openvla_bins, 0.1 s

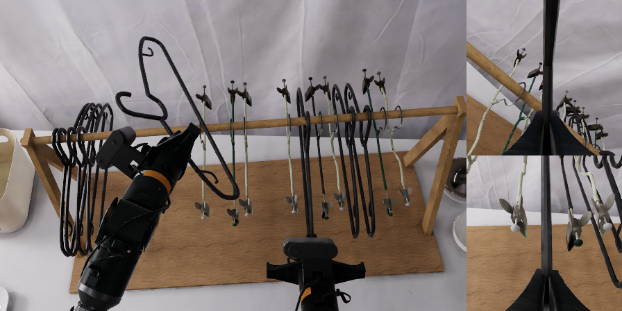R 144 158 846, 7 -51 86, 100 -2 -9, 4. L -92 -26 783, 19 -53 83, 59 -61 -53, 3. Camera 1075, -8 -56 -83

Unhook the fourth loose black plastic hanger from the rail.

128 137 121 126 125 127 0 128 128 128 128 128 128 0
